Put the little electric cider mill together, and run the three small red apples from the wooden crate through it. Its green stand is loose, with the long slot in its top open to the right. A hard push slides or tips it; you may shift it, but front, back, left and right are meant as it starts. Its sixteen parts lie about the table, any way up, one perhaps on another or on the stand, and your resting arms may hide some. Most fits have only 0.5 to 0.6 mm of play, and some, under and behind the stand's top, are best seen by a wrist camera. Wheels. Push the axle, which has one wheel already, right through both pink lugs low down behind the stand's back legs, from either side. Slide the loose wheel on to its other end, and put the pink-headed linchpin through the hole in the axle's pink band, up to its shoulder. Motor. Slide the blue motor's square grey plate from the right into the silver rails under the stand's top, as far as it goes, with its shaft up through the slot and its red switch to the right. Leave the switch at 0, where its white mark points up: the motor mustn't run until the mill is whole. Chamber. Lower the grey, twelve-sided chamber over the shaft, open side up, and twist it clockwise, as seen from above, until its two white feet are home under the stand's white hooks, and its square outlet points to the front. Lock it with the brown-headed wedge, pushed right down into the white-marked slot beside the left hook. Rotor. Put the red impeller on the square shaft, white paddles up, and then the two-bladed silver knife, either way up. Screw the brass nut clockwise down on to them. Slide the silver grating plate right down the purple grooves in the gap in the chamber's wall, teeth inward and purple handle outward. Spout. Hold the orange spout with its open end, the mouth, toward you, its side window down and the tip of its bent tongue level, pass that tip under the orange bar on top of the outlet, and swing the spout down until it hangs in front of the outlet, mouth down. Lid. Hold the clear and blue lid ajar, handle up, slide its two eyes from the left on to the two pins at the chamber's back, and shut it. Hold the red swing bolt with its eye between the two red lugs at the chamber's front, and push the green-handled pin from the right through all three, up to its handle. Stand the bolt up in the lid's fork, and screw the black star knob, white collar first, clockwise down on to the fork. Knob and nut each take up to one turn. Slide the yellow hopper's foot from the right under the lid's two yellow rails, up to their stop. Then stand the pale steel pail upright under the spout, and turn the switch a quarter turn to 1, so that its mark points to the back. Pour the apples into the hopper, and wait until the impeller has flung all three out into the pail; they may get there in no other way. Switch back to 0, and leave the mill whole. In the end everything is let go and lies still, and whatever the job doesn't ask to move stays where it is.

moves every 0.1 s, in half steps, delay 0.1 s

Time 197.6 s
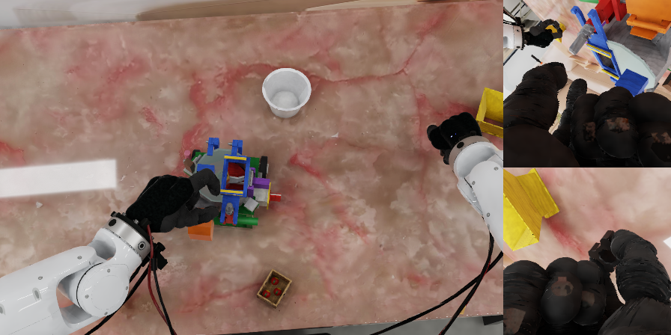C570 R598788366500600500509500400022e613707258 L485747325596528500497510599017e379701247

R403452461498438500500 L396466492
R393446458500434502500 L392466494
R393442462502434502500 L400468495
R393442462500434500500 L426476495
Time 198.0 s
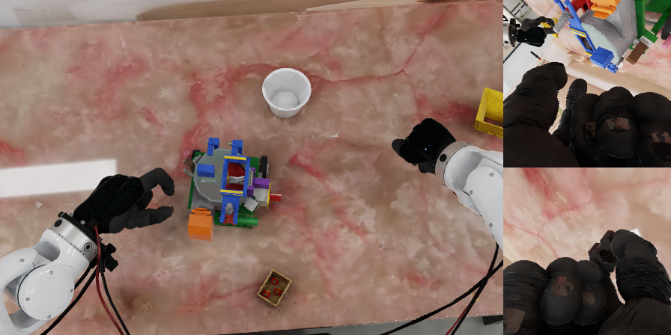C570 R579779358500600498550499413022e617701256 L466741323596528500497510599017e373690236

R391440464500434500500 L448484499
R389438466502436502500 L476492500
R388438468502436504500 L490496503
R383440467502434504500
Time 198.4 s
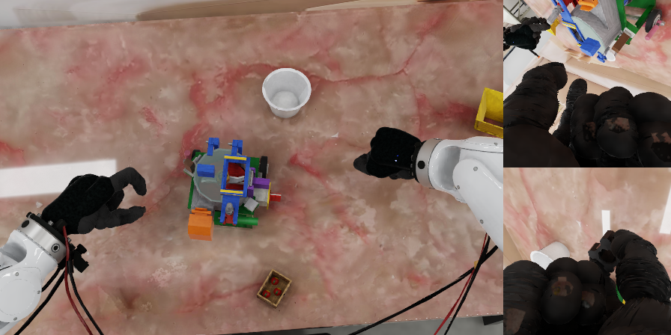C570 R558769349501600497583498445022e616699259 L457739322596528501497509599017e371685230

R383438467502434504500
R379436467502432504500
R379436467502432504500
R378436469502434504500e452472588
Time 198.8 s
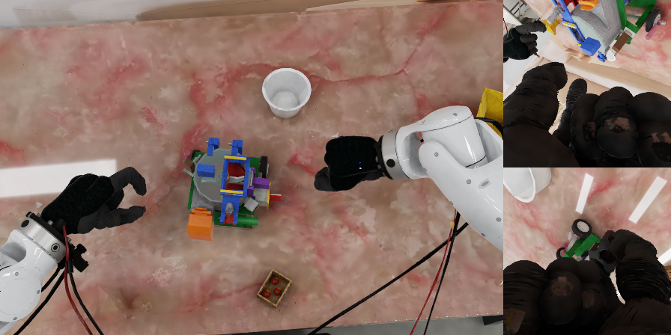C570 R536758340501600497599499490022e611700269 L457738322596528501497509600017e371685230

R380436469502434504500e445456595
R386436469504432500500
R384436469502432500500
R385440467502436502500
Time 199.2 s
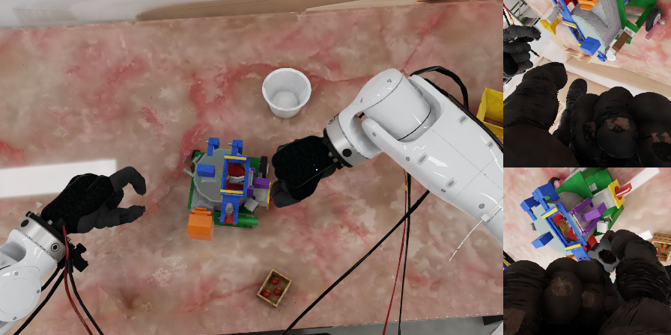C570 R514748332500600496593501536022e599693285 L457738322596528501497509600017e371685230

R390442470502438502500e396422583
R414458476502450500500e408426564
R437474486504462496500
R461506492504478498500
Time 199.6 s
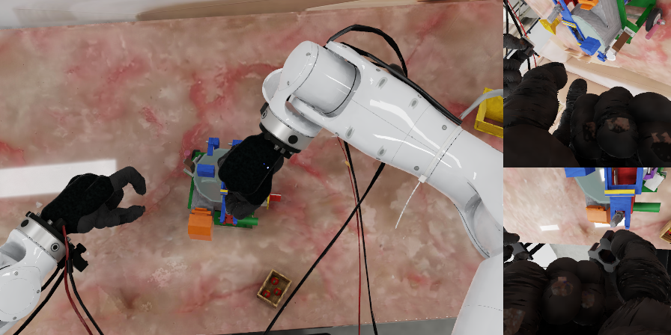C570 R495738326500600496573503568022e582682299 L457738322596528501497509600017e371685230

R474532494502486500500
R490548497500494498500e477490508
R496554496e481488506
R504534502
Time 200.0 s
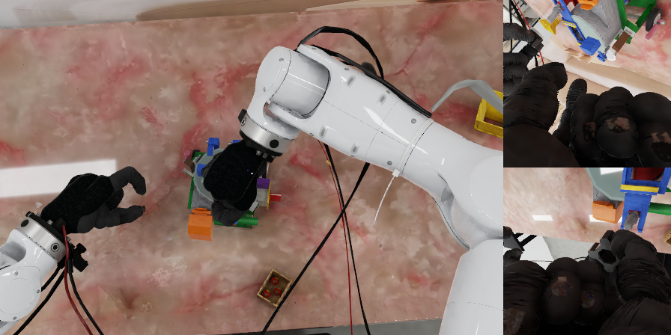C570 R490744324500600496567503574022e575681302 L457738322596528501497509600017e371685230

R502510502
hold
R498498502
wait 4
R500504502
R500510504498500498500
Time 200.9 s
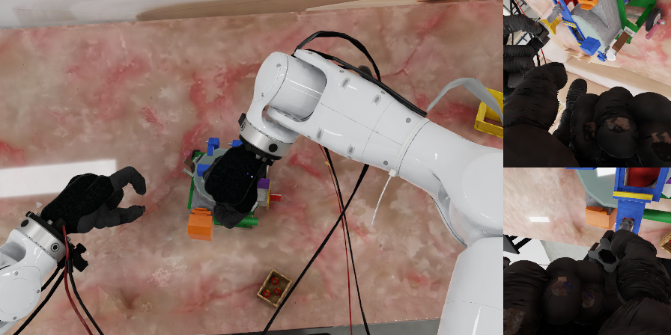C570 R491747325501600497567501574022e574680303 L457738322596528501497509600017e371685230

R500512502
R500512500
R500514496e494486503
R500518496e496484502
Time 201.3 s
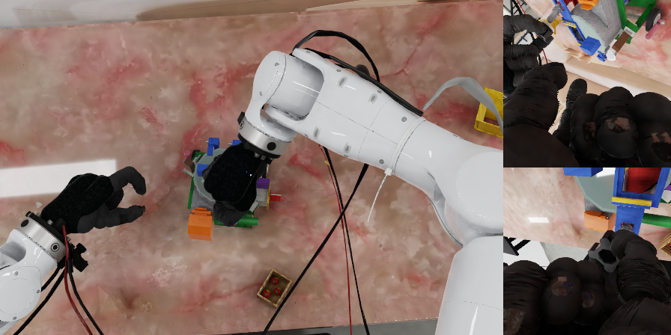C570 R490749325502600496567502574022e573680303 L457738322596528501497509600017e371685230

R504518500504500496500
R504518498506502499500
R500500500500500500500
R500500500500500500500
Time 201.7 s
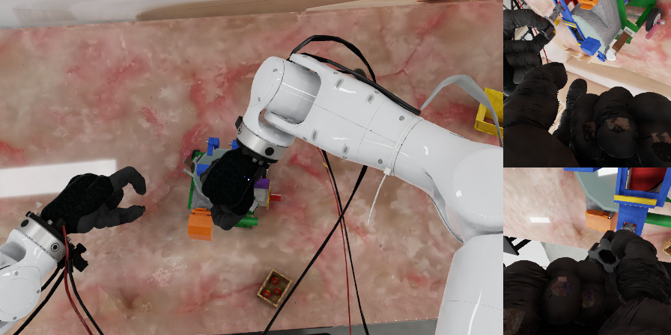C570 R490750325501600498567501574022e572678303 L457738322596528501497509600017e371685230

hold
R498502496
hold
hold
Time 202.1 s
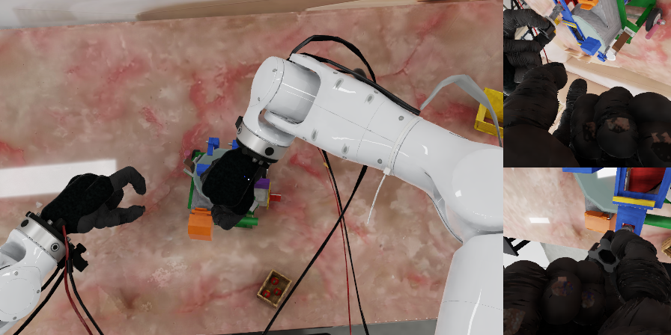C570 R490750325501600498567501574022e572678303 L457738322596528501497509600017e371685230

R500492498
R500486498
R502488500
R502494502
hold
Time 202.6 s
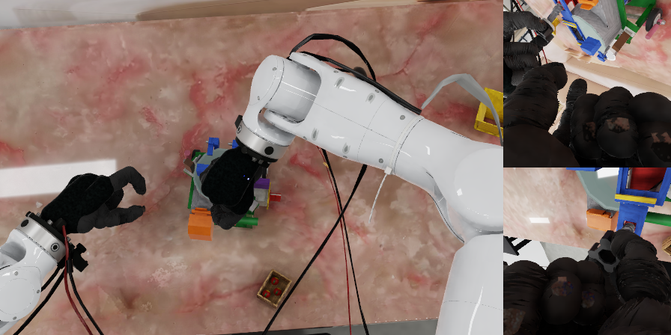C570 R489749325501600498567501575022e573678303 L457738322596528501497509600017e371685230

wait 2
R506496501496502500500
R512494503492504499500
R510496505
R506500503
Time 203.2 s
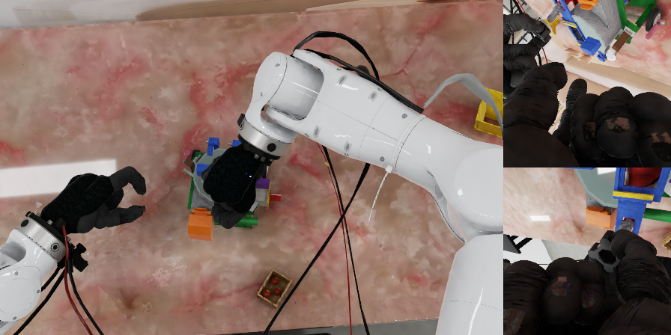C570 R490748325501600495567503574022e573678303 L457738322596528501497509600017e371685230

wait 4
R502506500
R502512500502498500500
R502512498
R500514498
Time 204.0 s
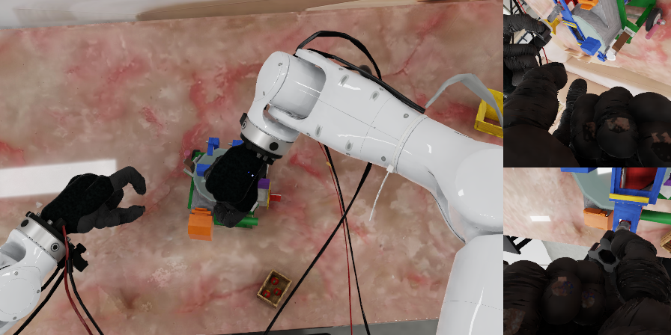C570 R491748325501600495567503574022e573678303 L457738322596528501497509600017e371685230

R498516498e494492501
R498518496502500498500e496490502
R500516498508500497500
R498510496508500499500
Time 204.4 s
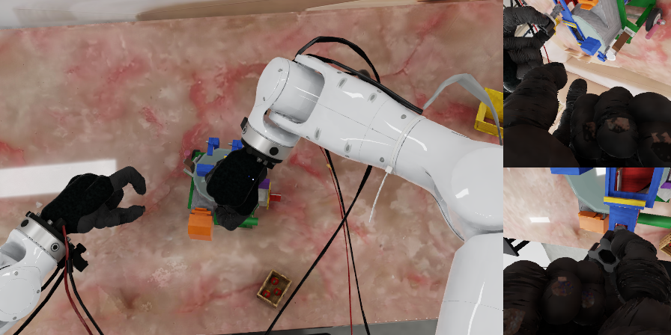C570 R491752325502600497568501574022e573677303 L457738322596528501497509600017e371685230

R501510494
R500512496
R498514498502500500500
R498516498
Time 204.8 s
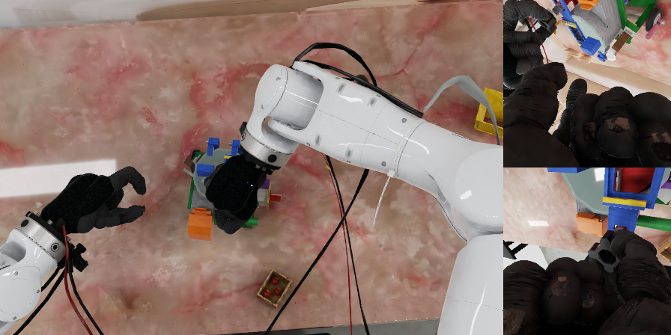C570 R491753324502600500568499573022e573677303 L457738322596528501497509600017e371685230

R500516498e494496501
R500516498e494494501
R500500500500500500500
R500500500
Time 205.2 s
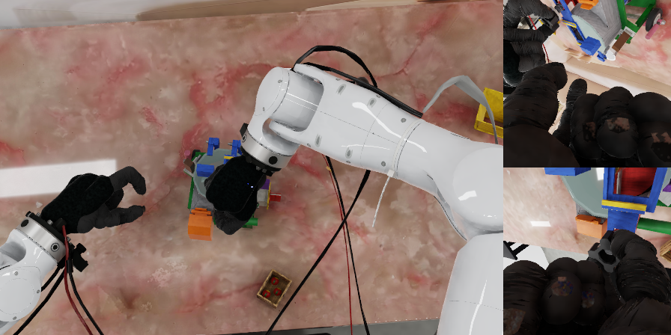C570 R491754324501600500568500573022e573677303 L457738322596528501497509600017e371685230

R500500500
hold
R500506498
R500512498500498502500
R500516498
R500500500
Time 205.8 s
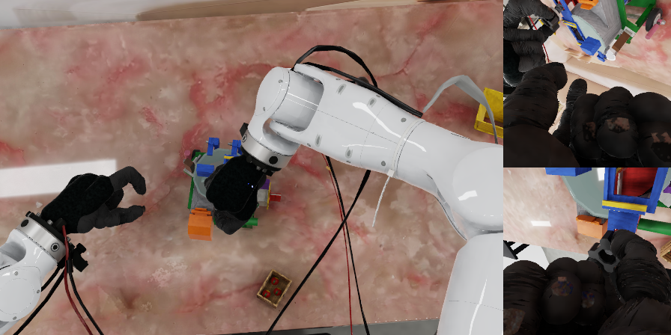C570 R491754324500600500568500574022e573677303 L457738322596528501497509600017e371685230

hold
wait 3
R500506498
R500512498500498502500
R500514496
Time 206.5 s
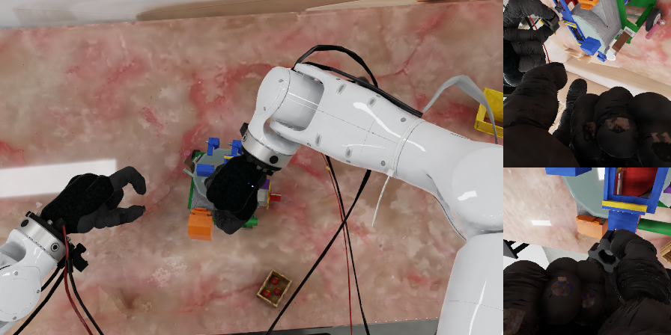C570 R491755324500600500568500574022e573677303 L457738322596528501497509600017e371685230

R500500500
hold
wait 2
R500500498500516500500
R500500498500534500500
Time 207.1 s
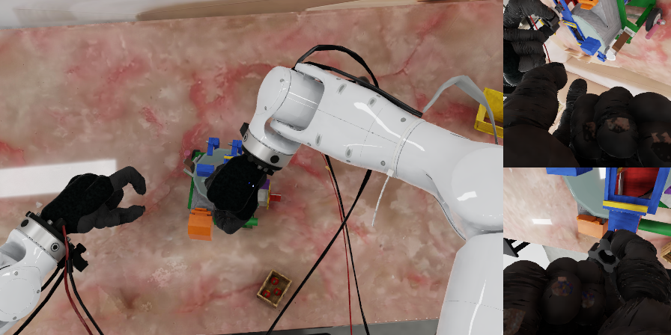C570 R490755325499600500569501573022e574677303 L457738322596528501497509600017e371685230

R503500494500540502500
R505502494500540502500
R505504494498540502500
R503504492498540502500
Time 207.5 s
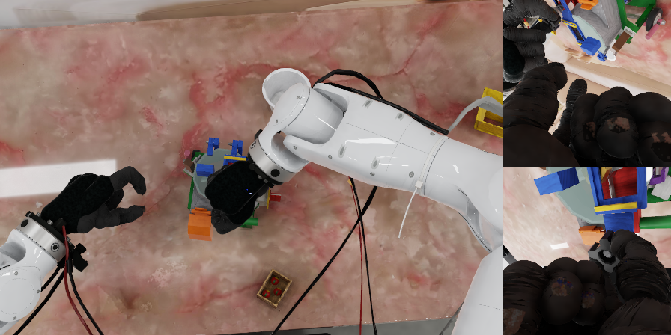C570 R490755325500600500586500551022e584680299 L457738322596528501497509600017e371685230

R503506494500540502500
R503508494500538502500
R503508494500538502500
R500506496500540502500e530510479
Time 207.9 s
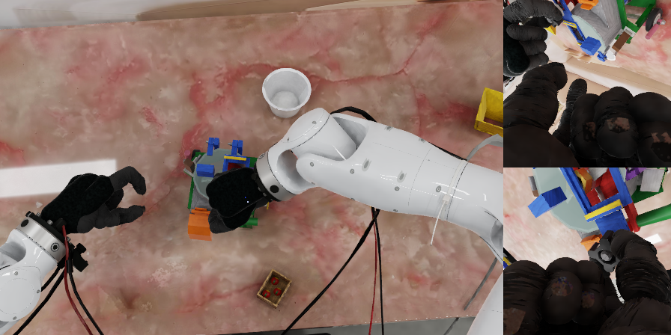C570 R490757325499600501597500525022e592685294 L457738322596528501497509600017e371685230

R503506494498540500500e526510480
R502504496500540500500
R502504496500540500500
R505504494498540500500
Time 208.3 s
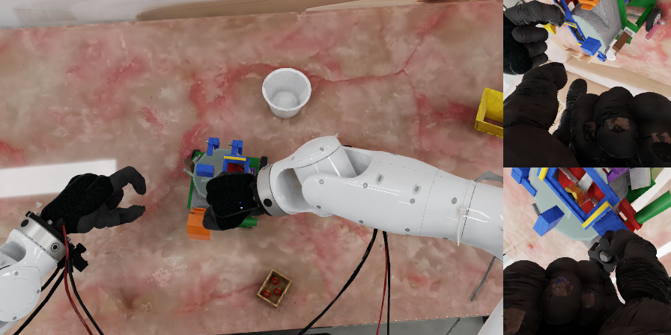C570 R490757325499600501600501495022e597687290 L457738322596528501497509600017e371685230

R505502494498540500500
R503502494498540500500
R503502494498538500500
R501504494500538500500
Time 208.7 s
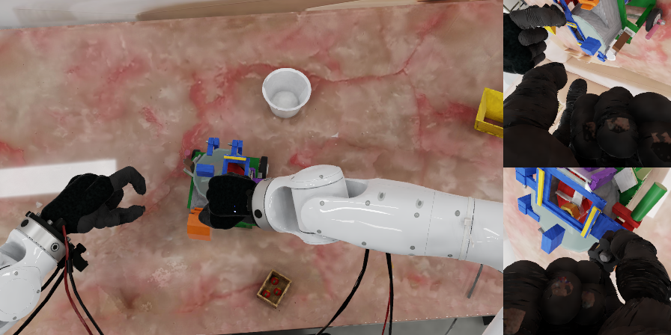C570 R491757325499600501594501467022e598689288 L457738322596528501497509600017e371685230

R499504494500540500500
R499504494498540502500
R499504494498538502500
R499504494498538500500
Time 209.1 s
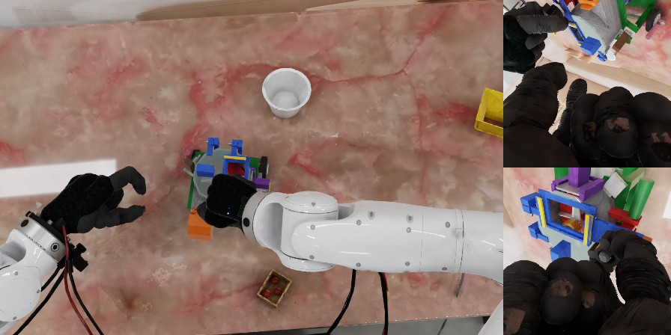C570 R491757325499600502581502441022e596693289 L457738322596528501497509600017e371685230

R499504492498540500500e471536507
R499504494498540500500e467538509
R497506492496540502500
R499506494498540500500
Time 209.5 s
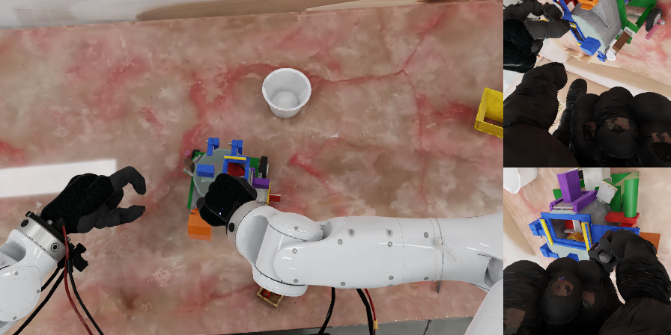C570 R491757325499600502561502421022e590699291 L457738322596528501497509600017e371685230

R496506496498540500500
R497506494498538500500
R497508494498538500500
R497508494498538500500
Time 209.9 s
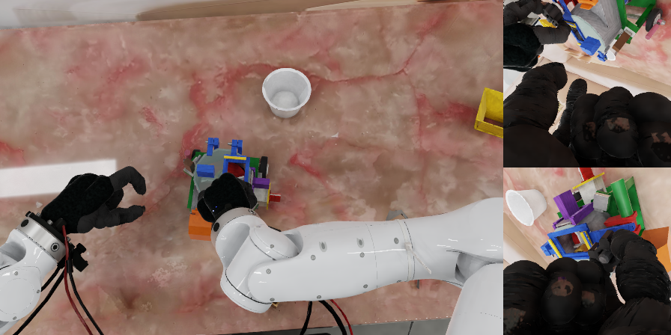C570 R491757325500600502535502406022e581702294 L457738322596528501497509600017e371685230

R496506496498524500500
R498506496496506500500e488512499
R502504498e503512494
R502504496
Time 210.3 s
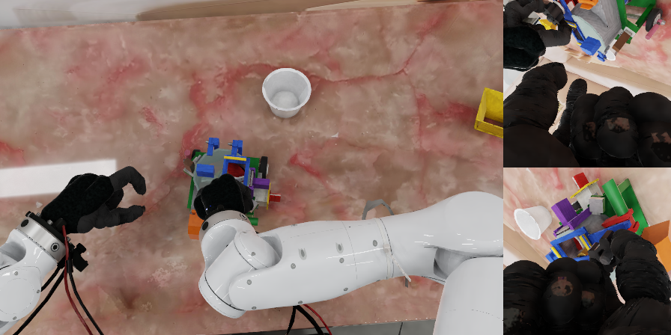C570 R490757325500600502523502403022e575703296 L457738322596528501497509600017e371685230

R500500500500500500500
hold
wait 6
R500500500500500500514
R500500500500500500509
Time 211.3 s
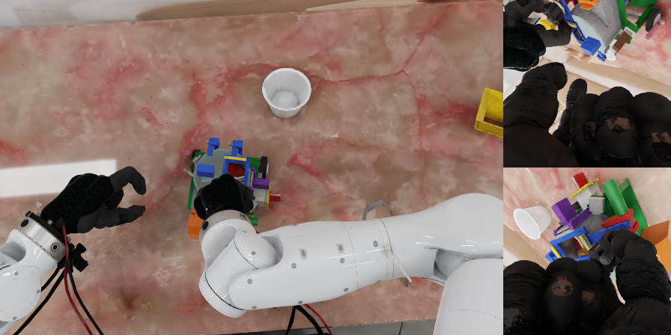C570 R490757325500600502523502403022e576703296 L457738322596528501497509600017e371685230

hold
hold
hold
hold
R506496501500500500512
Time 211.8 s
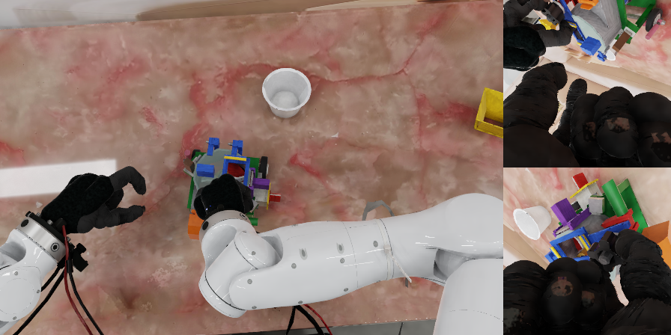C570 R490757325500600502523502403027e576703296 L457738322596528501497509600017e371685230

R510494503500500500512
R508478503500498502507
R502464502500494502500
R499468506497468512500
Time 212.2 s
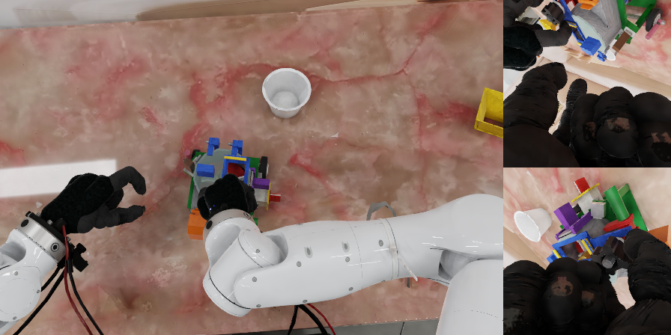C570 R492756324500600500524500403037e579703295 L457738322596528501497509600017e371685230

R499482508494444520500e599504447
R513496509488434521500
R513500507484428521500
R516498518482428518500
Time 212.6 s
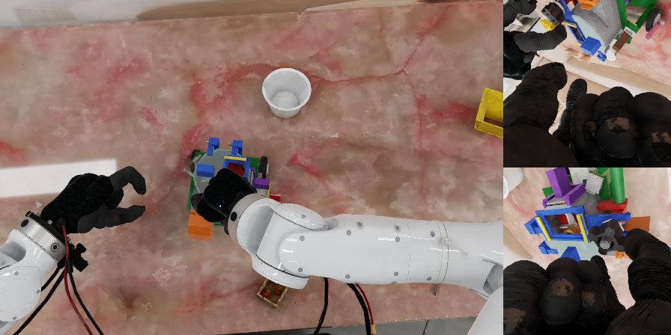C570 R489753323489599490564499423037e593701288 L457738322596528501497509600017e371685230

R516500522482428516500
R512496527481428512500
R508496523477426508500
R498494522476424504500
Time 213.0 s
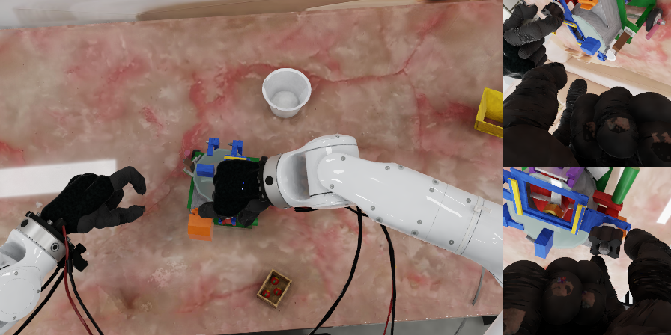C570 R491754324491594468595499470037e597696287 L457738322596528501497509600017e371685230

R492496519476424502500
R486498517480438500500
R507504515485438493500e332346581
R522512524491454489500e358384555
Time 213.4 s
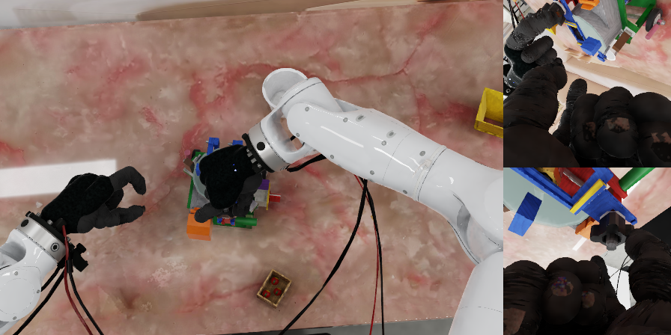C570 R487754323501588453599504509038e580688299 L457738322596528501497509600017e371685230

R530518527497470488500e388418536
R528516527503482486500e428448517
R520512522507494489500
R500498504
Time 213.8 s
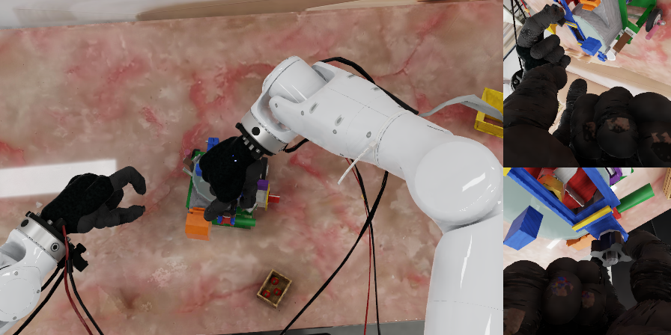C570 R490756326513586451597499526039e565675305 L457738322596528501497509600017e371685230

hold
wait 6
R500484500
R500468500500502500500
R502476504500530500500
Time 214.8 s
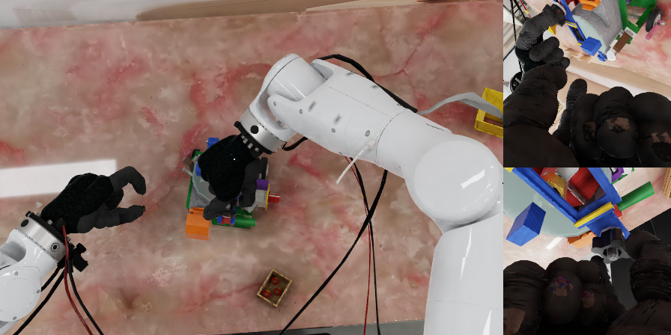C570 R490754326514586451597499526039e565673305 L457738322596528501497509600017e371685230

R503492508502558500500e574452479
R514508501500556500500e568454478
R520514498500544496500
R514518497500522498500
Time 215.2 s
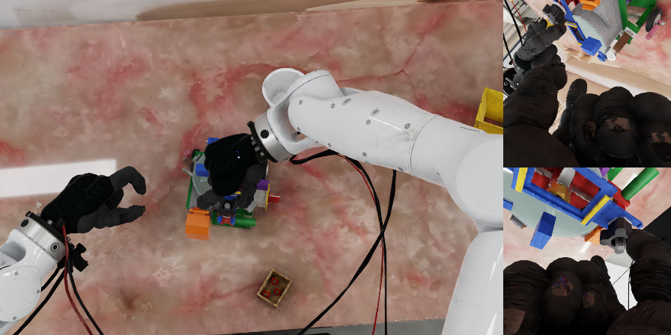C570 R489753328496587450600500493039e575667302 L457738322596528501497509600017e371685230

R509518495
R502512498
R502508498
hold
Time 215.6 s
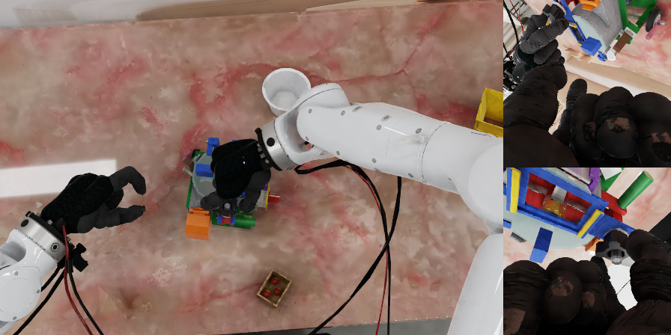C570 R490755327494587451599500487039e578667301 L457738322596528501497509600017e371685230

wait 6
R500500496500502500493
R501504494498504500493
R501508490498502500493
R501506492
